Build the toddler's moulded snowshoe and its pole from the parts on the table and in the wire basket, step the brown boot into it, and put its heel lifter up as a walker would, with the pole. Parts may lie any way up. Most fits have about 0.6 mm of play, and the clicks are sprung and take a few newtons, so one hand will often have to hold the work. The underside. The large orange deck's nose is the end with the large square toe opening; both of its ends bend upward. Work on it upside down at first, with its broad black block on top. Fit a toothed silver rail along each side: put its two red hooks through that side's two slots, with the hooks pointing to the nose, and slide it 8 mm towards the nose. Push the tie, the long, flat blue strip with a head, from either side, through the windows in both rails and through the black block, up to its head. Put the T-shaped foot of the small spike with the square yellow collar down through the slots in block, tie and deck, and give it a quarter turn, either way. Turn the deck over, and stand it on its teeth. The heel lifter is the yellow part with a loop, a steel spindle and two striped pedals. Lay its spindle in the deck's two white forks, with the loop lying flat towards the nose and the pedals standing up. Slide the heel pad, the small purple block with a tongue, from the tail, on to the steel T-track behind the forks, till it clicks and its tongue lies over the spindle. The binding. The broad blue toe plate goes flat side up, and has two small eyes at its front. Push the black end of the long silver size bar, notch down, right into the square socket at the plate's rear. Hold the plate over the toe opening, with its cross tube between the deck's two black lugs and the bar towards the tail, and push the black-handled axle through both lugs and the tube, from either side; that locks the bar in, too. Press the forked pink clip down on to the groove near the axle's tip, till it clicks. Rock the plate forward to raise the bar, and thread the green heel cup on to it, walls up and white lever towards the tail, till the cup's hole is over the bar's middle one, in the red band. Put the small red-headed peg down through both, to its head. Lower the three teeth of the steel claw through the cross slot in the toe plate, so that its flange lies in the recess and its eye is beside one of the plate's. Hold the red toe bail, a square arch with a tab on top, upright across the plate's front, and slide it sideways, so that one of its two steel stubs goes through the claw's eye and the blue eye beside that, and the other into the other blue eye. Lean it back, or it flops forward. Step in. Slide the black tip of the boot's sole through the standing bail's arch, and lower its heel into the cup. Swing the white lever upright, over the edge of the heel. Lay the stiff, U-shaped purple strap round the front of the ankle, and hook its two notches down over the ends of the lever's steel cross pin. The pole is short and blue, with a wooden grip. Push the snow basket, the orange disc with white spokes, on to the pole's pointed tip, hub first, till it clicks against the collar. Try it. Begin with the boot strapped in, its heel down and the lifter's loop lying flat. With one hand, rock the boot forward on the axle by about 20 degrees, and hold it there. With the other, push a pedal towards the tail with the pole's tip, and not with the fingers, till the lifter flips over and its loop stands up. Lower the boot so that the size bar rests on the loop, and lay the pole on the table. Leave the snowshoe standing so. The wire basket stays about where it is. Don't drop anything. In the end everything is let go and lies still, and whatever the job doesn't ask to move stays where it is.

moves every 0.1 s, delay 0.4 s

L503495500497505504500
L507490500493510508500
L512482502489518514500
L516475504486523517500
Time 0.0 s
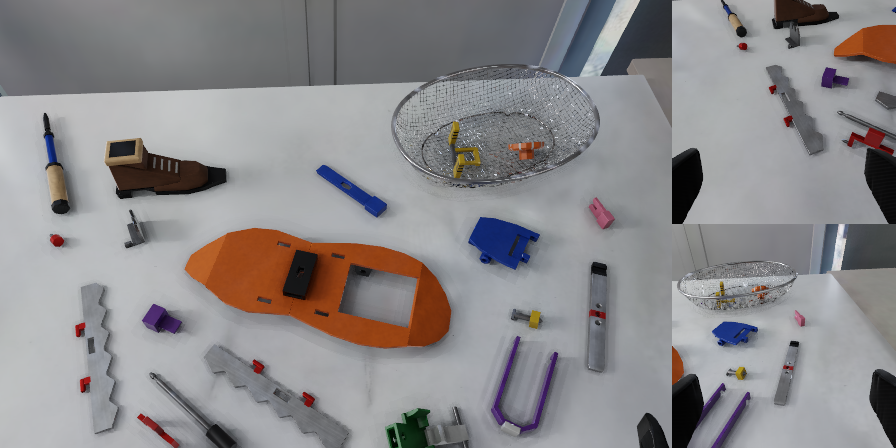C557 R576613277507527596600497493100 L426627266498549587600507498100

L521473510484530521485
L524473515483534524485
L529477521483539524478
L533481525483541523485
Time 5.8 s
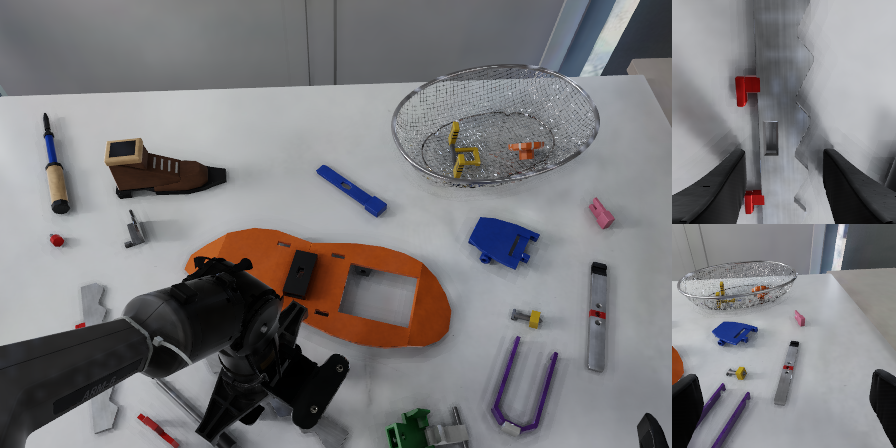C557 R576613277507527596600497493100 L479658295502600500446500416047

L500500500500500500474
L500500500500500500474
R501494505 L499484500
R502488510501501500500 L499468501
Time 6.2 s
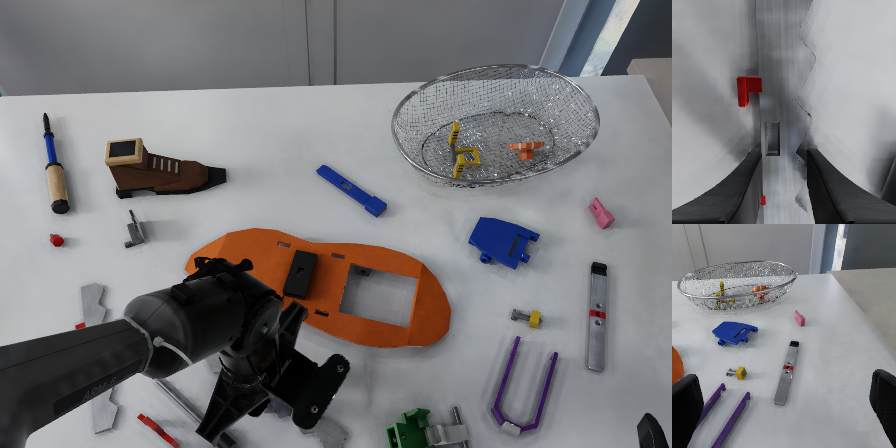C557 R576613277507527596600497493100 L479658295501600500446500416027

R501479520503500502492 L502450501500496498490
R499469527505500503492 L505437500500493496490
R491469536505496504472 L517451500497479490490
R482471541505492505476 L528470499494466484490
R472481542502488508464 L535484501490456480490
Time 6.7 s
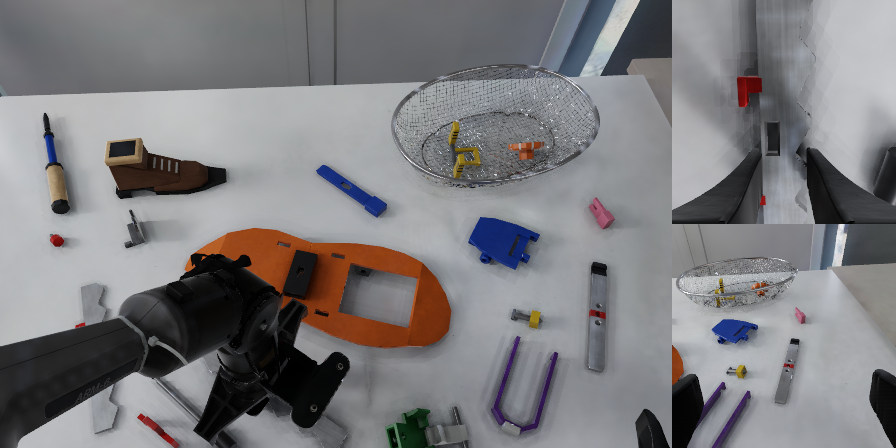C557 R576613278507529595600498493098 L479655295501600499446500416027

R467488542500486510475 L537488504489452479490
R463497538498486512466 L537488510489451479490
R473499526498488510477 L526491510492467485490
R469503524497485511489 L525491512492467485490
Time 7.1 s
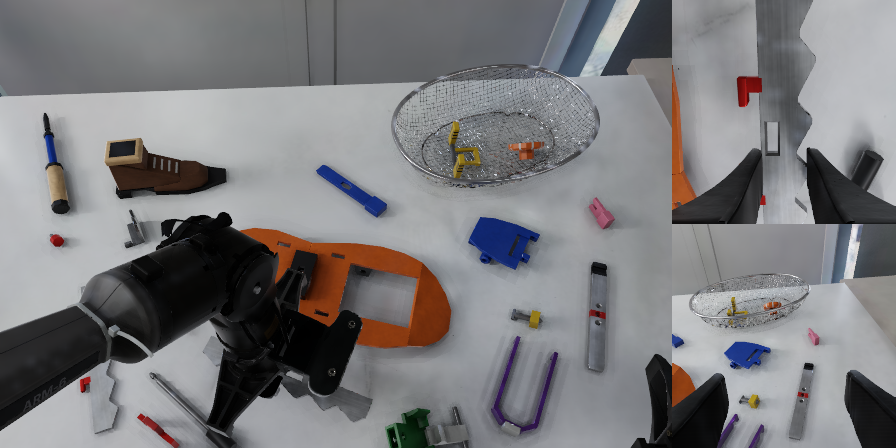C557 R573606288501528596600502499064 L485642294511599498467502406027

R456515524491479516500 L525490515489463485490
R441526526486473521500 L528489518486455482490
R433535518480471526500 L527488521484452481490
R431540509475472529500 L526487524484452481490
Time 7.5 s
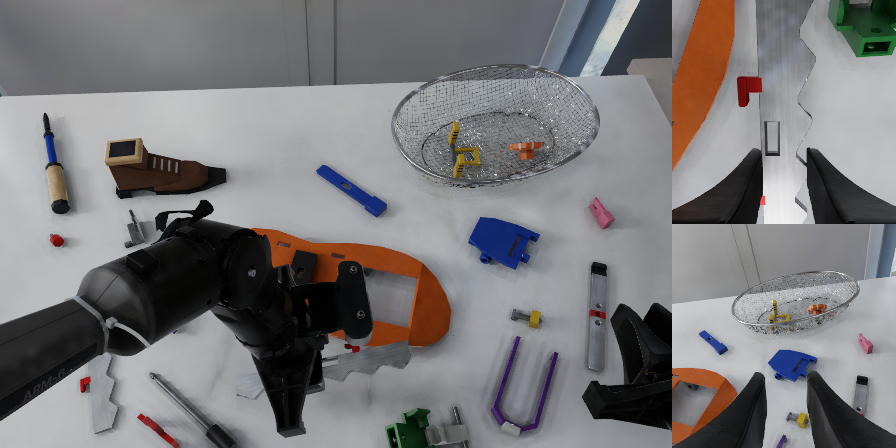C557 R562606299485531594598514511024 L494641295530595497513493401027

R436543498472474529500 L522487525482453482490
R440541490471476528500 L519488526481453482490
R450531498481484519500 L515489528480453481490
R460522508490492510500 L513489530479454481490
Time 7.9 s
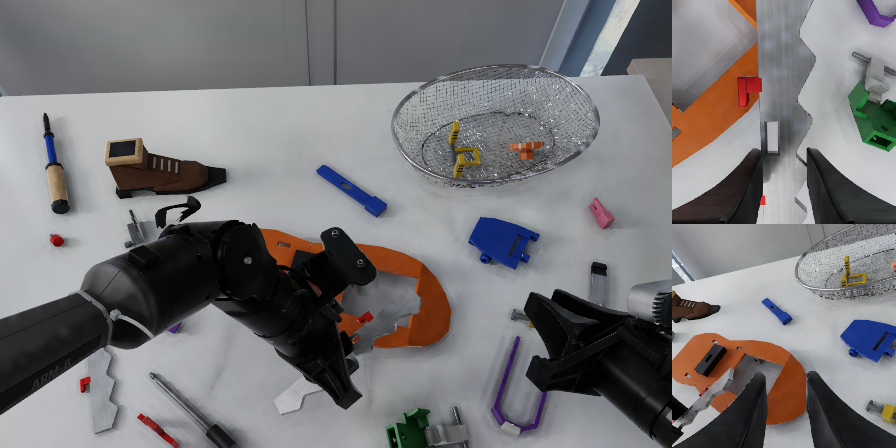C557 R545616305454541579587539531024 L503640300545589502553475419027

R476510511498497503500 L509489532479454481490
R490503509 L506489533478454481490
R498500505 L502490533479457482490
R499500503 L500491532480459483490
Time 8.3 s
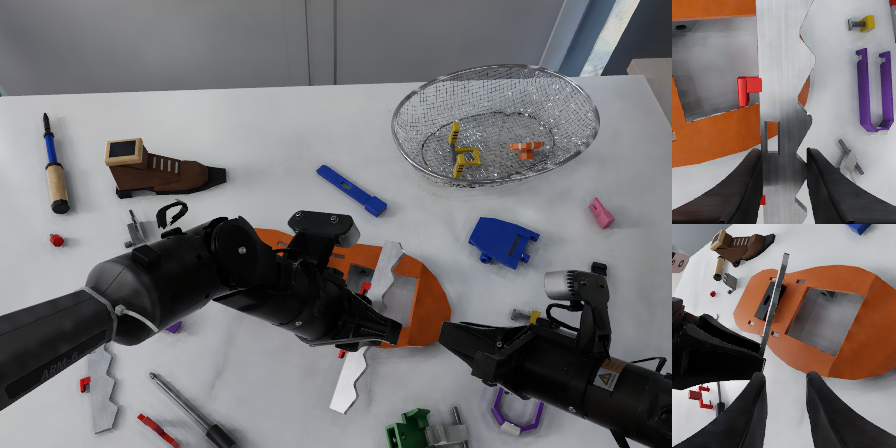C557 R527629303428546552566568531024 L509638307557581511578450462027

R499500502 L498492527484467486490
R499500502 L497493522487473488490
R500500502 L497493515493484492490
L498493510497491495490
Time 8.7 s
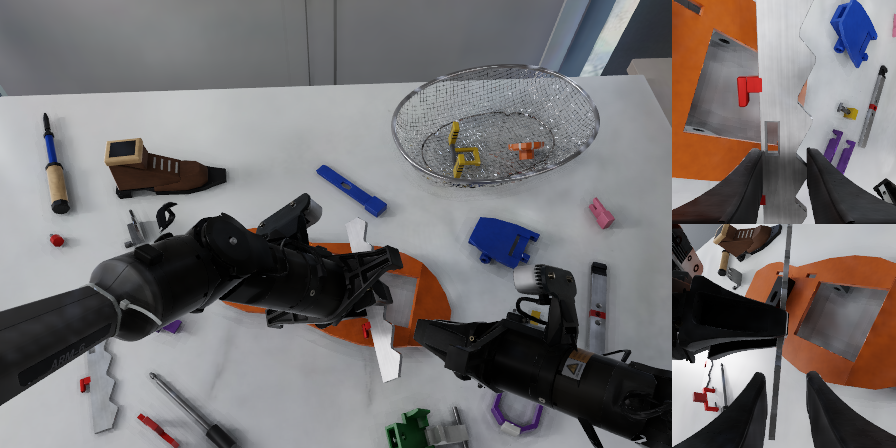C557 R522631305427545551564570531024 L511637316563574523573433515027

L499494507500496498490
L499494505
L499494505
L499494504
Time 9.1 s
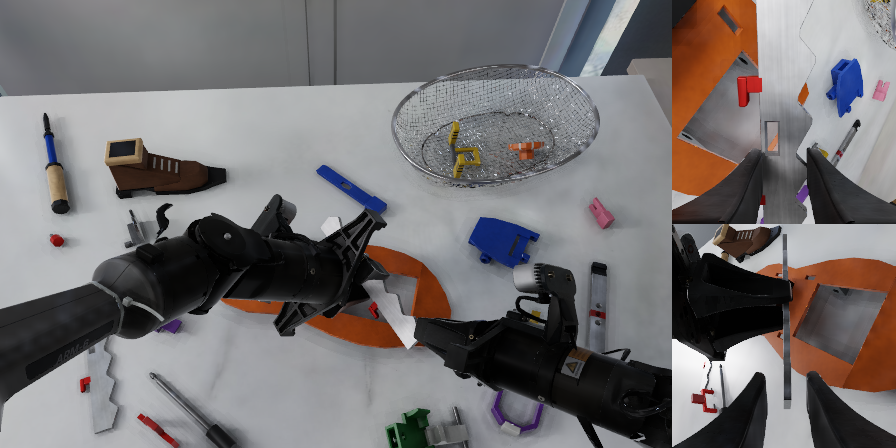C557 R522631305427545551565570531024 L511637321563571531558430542027

L499494504
L500494503
L500495503
L501495502
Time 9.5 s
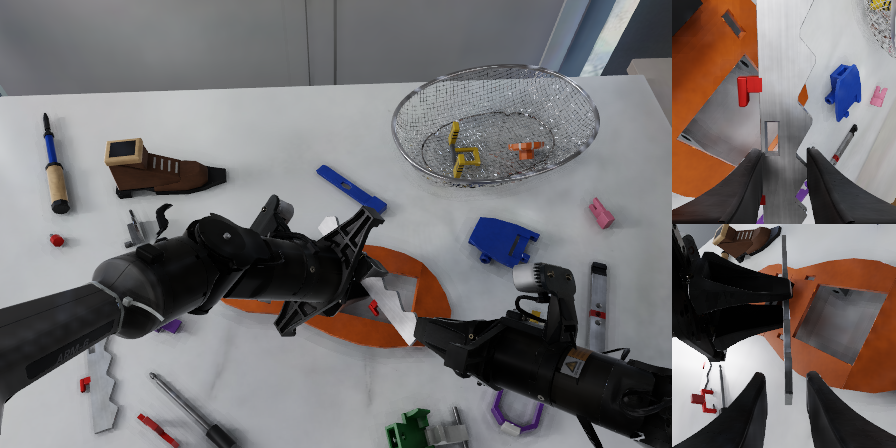C557 R522631305427545551565569531024 L510637321563571532557430544027

L501495502
L501495502
L501496501
L500498501
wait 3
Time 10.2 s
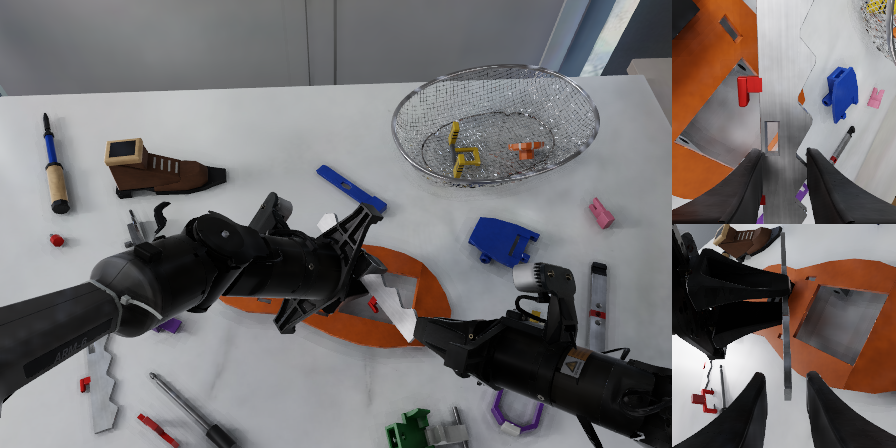C557 R522631305427545551565570532024 L510636322563571532556430544027

hold
R497501505
R494501510500500501500
R494501509
R494503508
R494504506
R494505507
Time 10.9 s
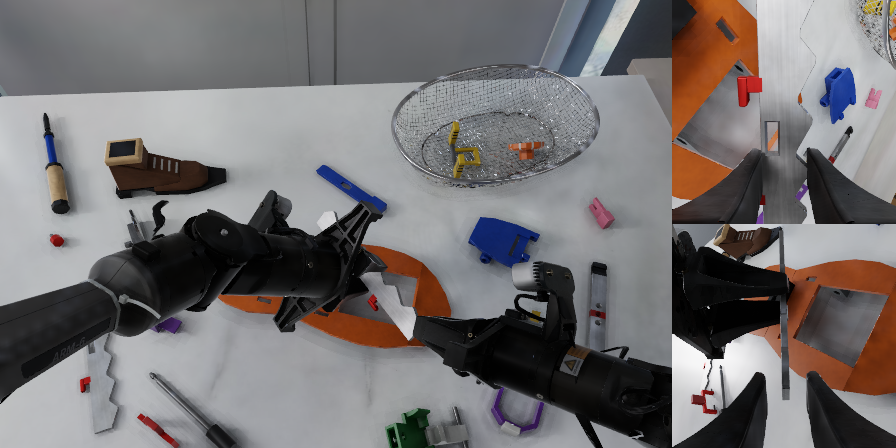C557 R522631306426545551564570532024 L510635322563570533556430544028

R496503505
R496503504
R496503504
R496503505
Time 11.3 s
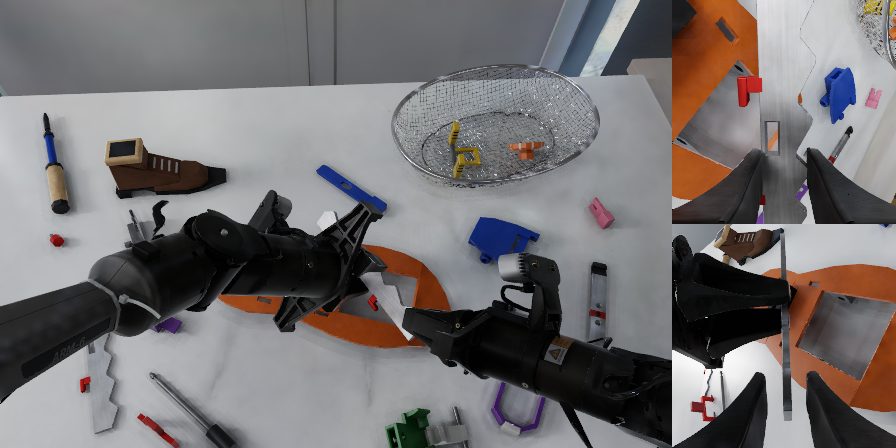C557 R519632308426544551564570532024 L510635322563570533556430544028

R497503504
R497503504
R499502502500501500476
R500501501500501500476
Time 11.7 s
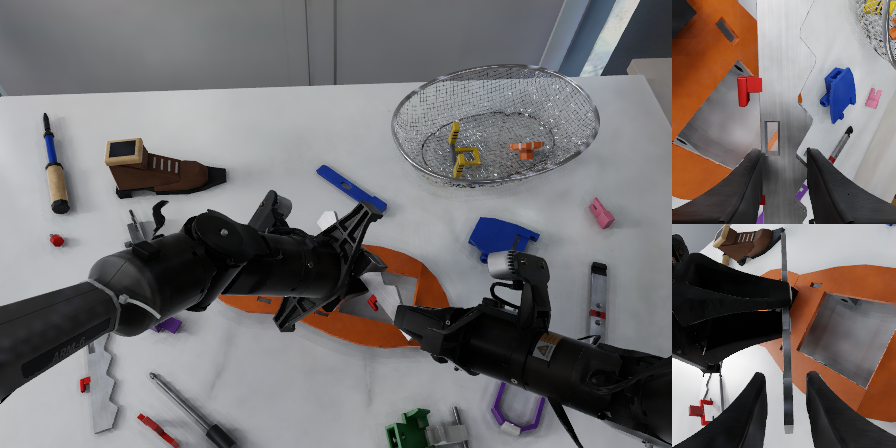C557 R518633310426544551564570532024 L510635322563570533556430543028

R501501501500501500490
hold
hold
hold
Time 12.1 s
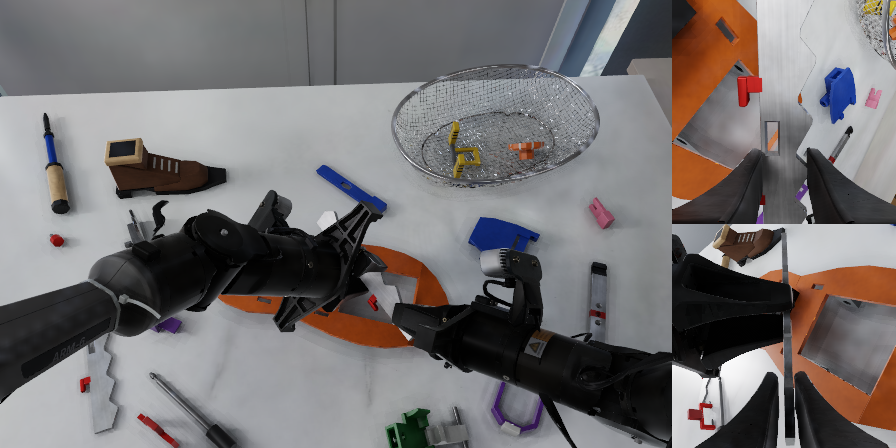C557 R516634310426544551564570532008 L510635322563570533556430543028

L500500499500500500514
L501500499500500500513
L501500499500500500511
hold
hold
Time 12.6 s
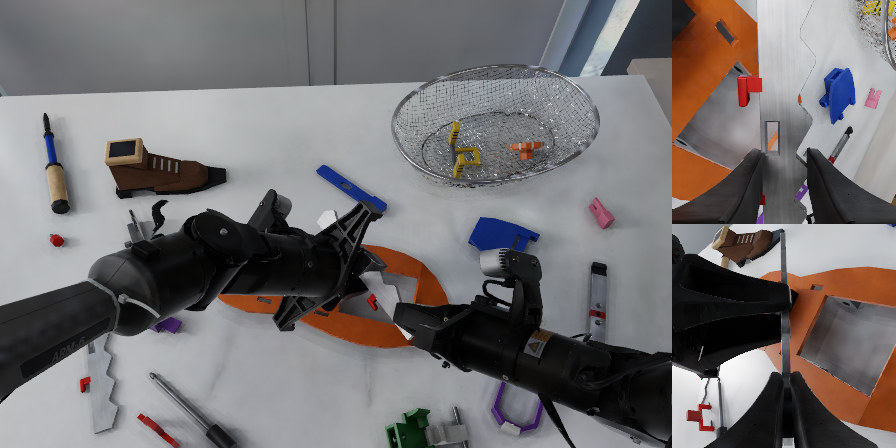C557 R516634311426544551564570532005 L510635323563570533556429543028

hold
R495498501505495497496 L491491496
R490496502508489494496 L482481492499501500500
R483495504515481490496 L466468484
R478493505520475487496 L453461478499501501500
R476495505526470483496 L434469476499497501500
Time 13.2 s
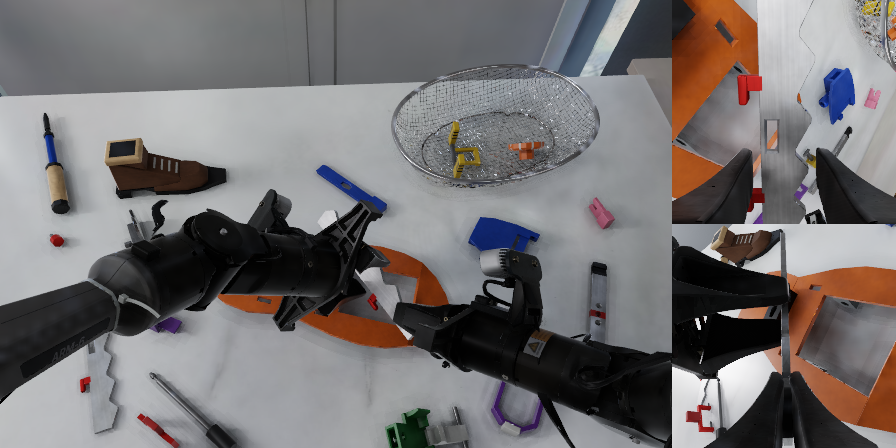C557 R517634311426544551564570531005 L510635323563570533556429543039

R475496505529467481496 L421480478500493501500
R477499505531465480496 L412495476500489502506
R479502505532465480496 L410503473502488502505
R484508505530468481496 L414509465503486502500
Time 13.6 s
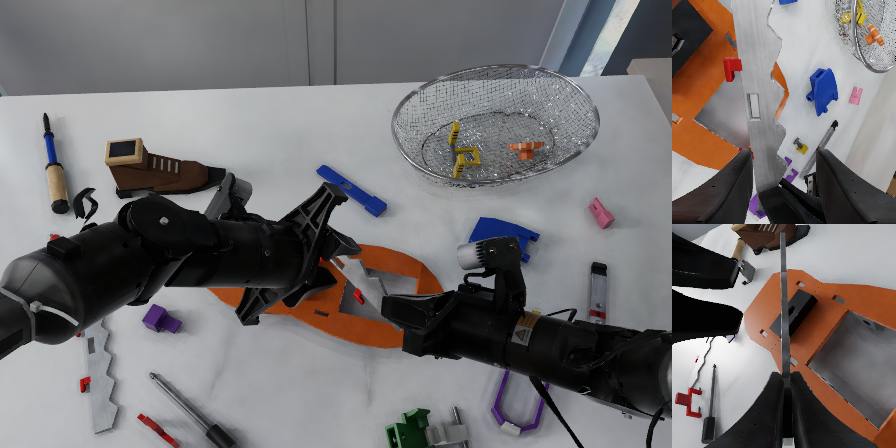C557 R512632313421543544562558554005 L499622319563569536555428543039

R488512505528471483496 L418512459504485501500
R493522503518482489496 L439513460504492503500
R497530501509491494496 L459512465503499505500
R499522500503497497496 L501503489500519510500
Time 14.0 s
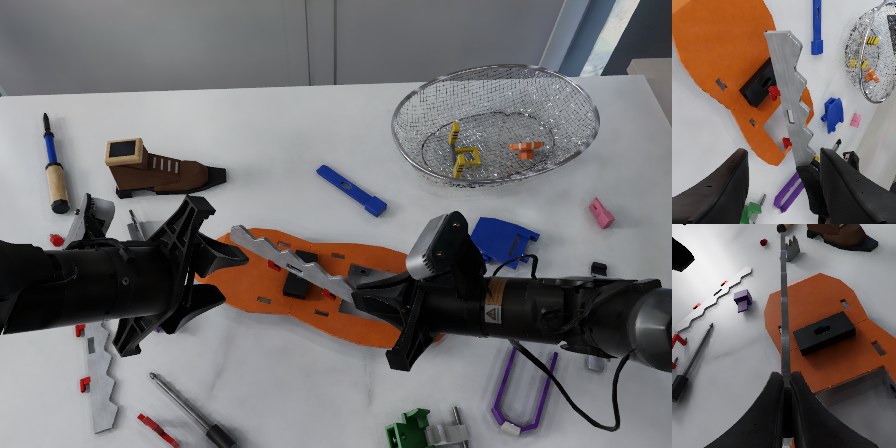C557 R504632314416546528541523588005 L470618311556569546549428548044

R500510502 L534497509497536515500
R500502502 L551499523495545522500
L553506525494544526500
L549514527495539531500
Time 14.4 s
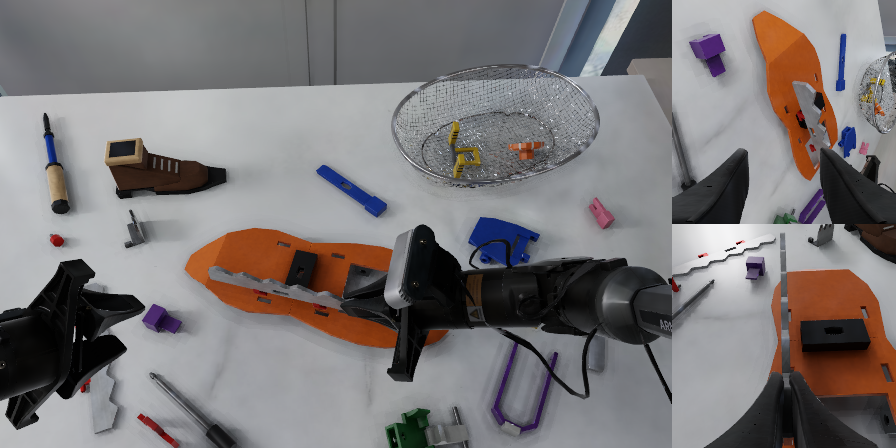C557 R502639314416550520523501597005 L450620300548568555547427549044

L545519528497535534500
L544522532502530536500
L544524534506525537500
L542528534509519534500
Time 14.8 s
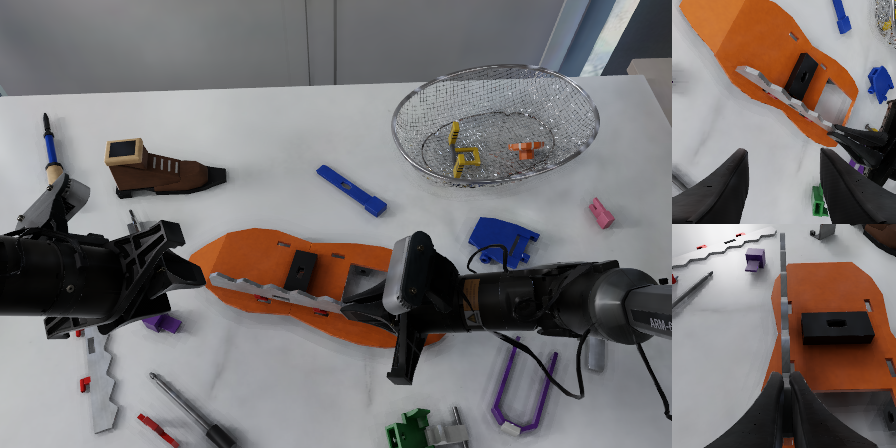C557 R502641314416551519523501597005 L465618310551580531579443520044

L539531534511513531500
L522538525507507520500
L507542518503502512500
L497531509500499505500
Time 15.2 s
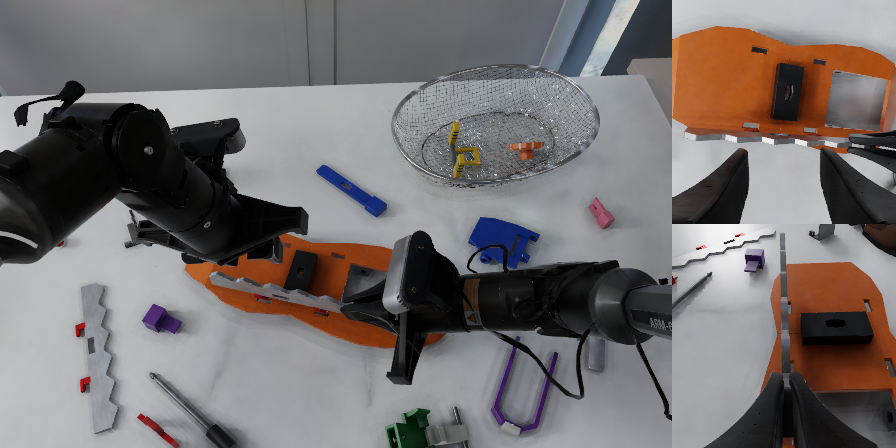C557 R502641315416550520523501597005 L479622320530594519595472490044

L496517508
L496507505
L496506503
L496506503
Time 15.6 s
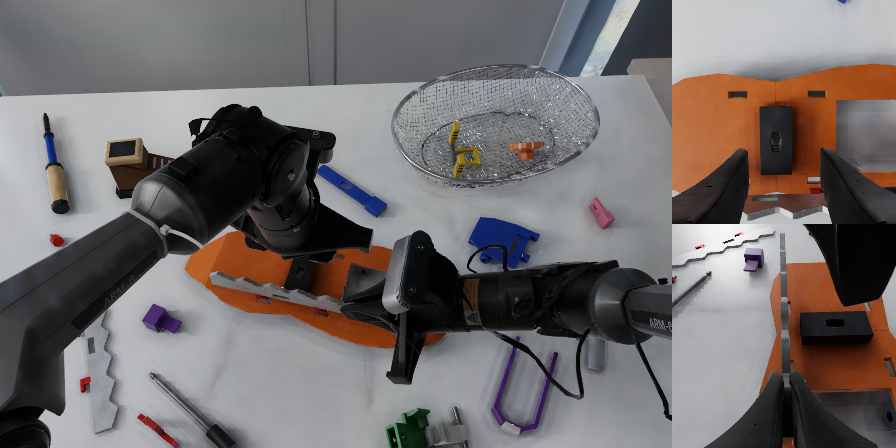C557 R502641315416551520523501597005 L490634329508597524597498475044

L496506502
L496506502
L497505501
L498504500
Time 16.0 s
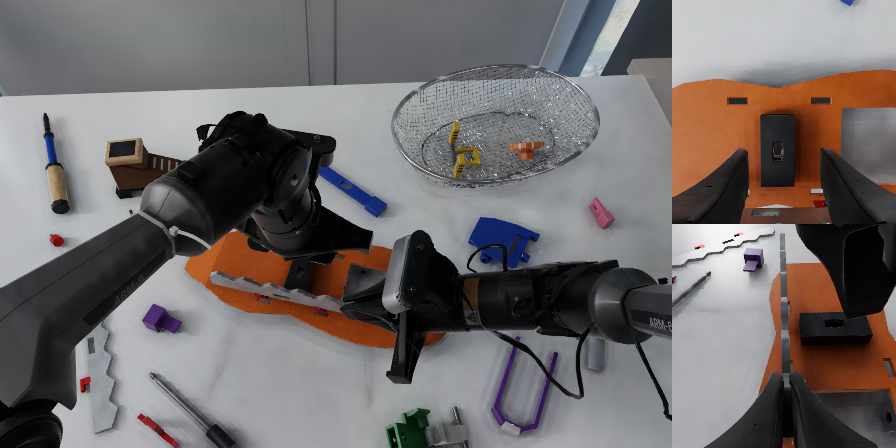C557 R502641315416551520523501597005 L490636330508596525597498476044

L499502499
hold
hold
hold
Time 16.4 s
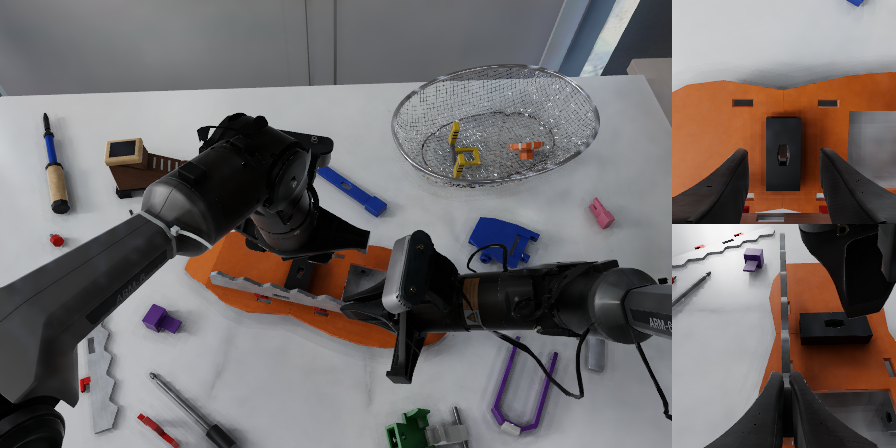C557 R502641315416551520523501597005 L489637331507597525597499477044

hold
L501509502
L502517504
L502521504500501500500
L501518503
L501514503
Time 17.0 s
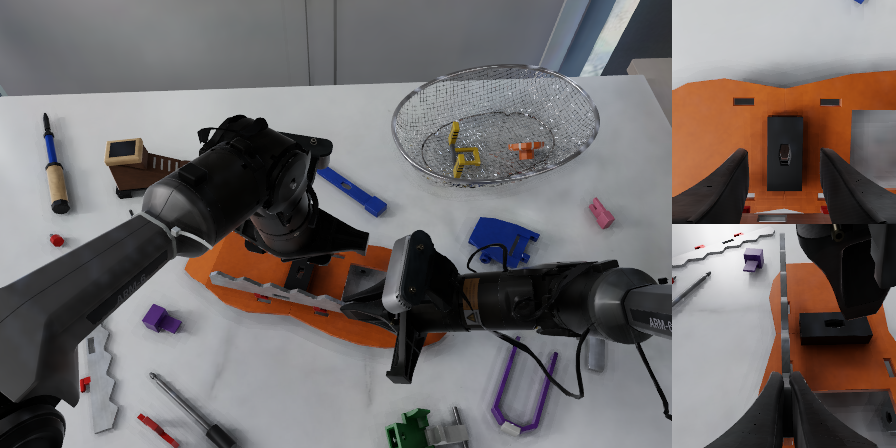C557 R502641315416551520523501597005 L489637331506597525597500477044

L501511504
L501510504
L500509503
L500508503
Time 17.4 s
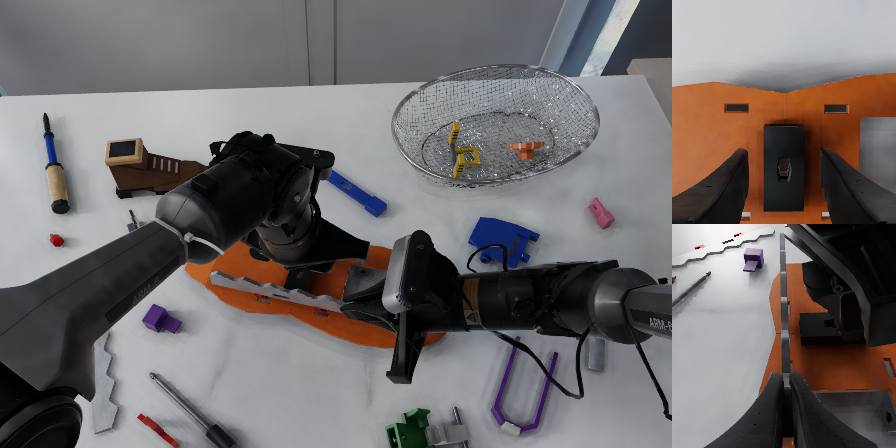C557 R502641315416551520523501597005 L489643332506597525597500477044

L501507503
L501506502
L501505502
L501503502
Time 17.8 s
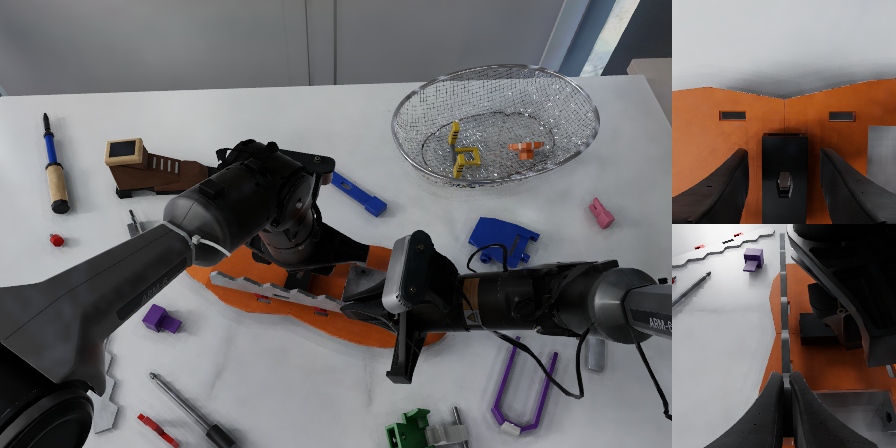C557 R502641315416551520523501597005 L489647332507597525597499477044

L501501501
L501500501501501500460
L501499501501501500460
L501499500501501500471
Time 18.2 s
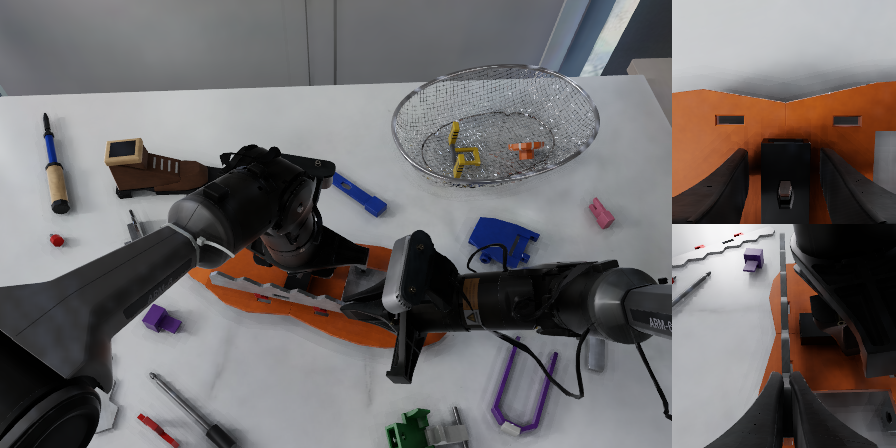C557 R502641315416551520523501597005 L489649333506597525597500477044

L501500500500501500473
L501500500500501500473
L501499500500500500473
R500502500
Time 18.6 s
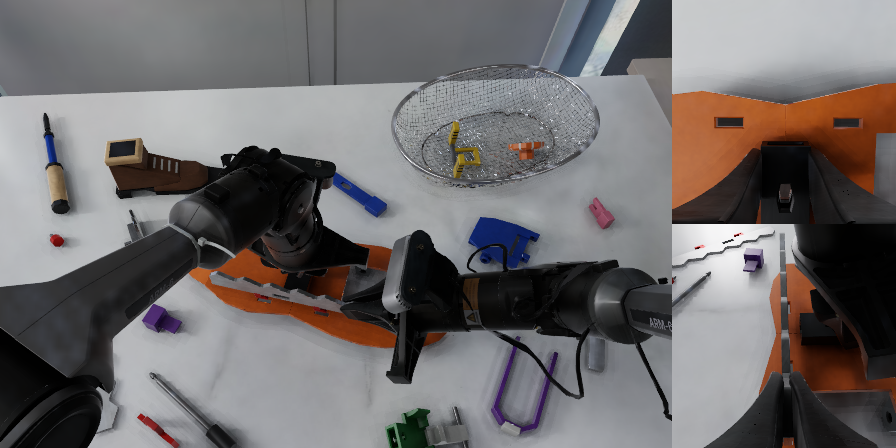C557 R502641315416551520523501597005 L490649333506597525597500477028

R500504500
R501507500
R501508500
R500507499
R500505499
R501505498
R502505497
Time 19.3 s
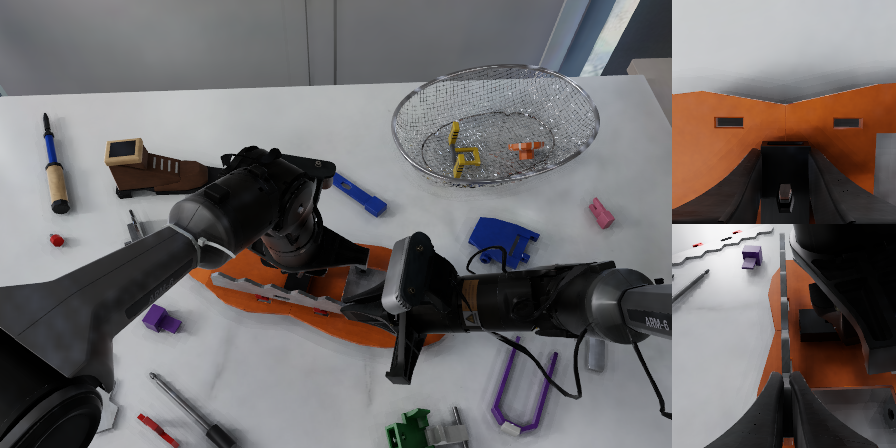C557 R502642315416551520524501597005 L490649333506597525597500477028

R502504498
R502503498
R502502499
R503502499
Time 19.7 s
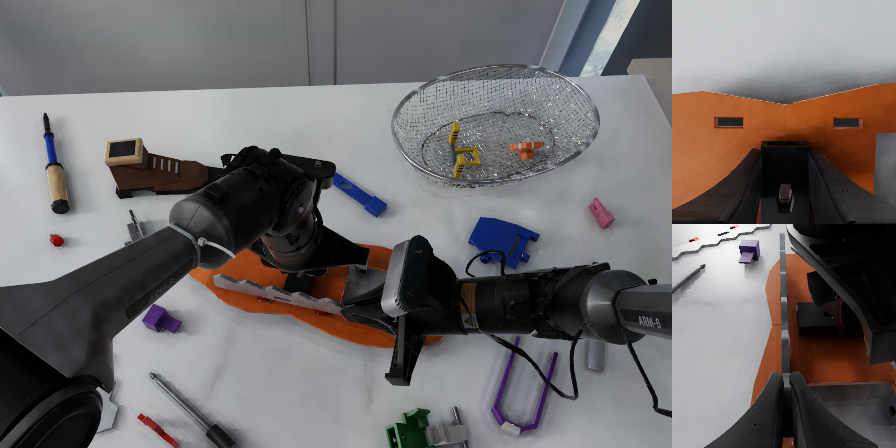C557 R502644315416551520524501597005 L490649333506597525597500477028

R503502500
R502502501
R502500501
R503499502
R502499500
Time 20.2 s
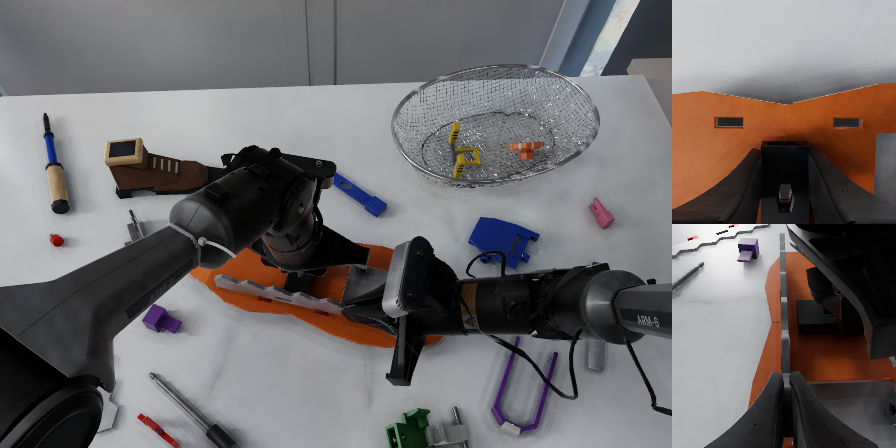C557 R503645316416551520524501597005 L490649333507597525597500476028

R500499499501500500496
R500500498
R500500497
R500502497
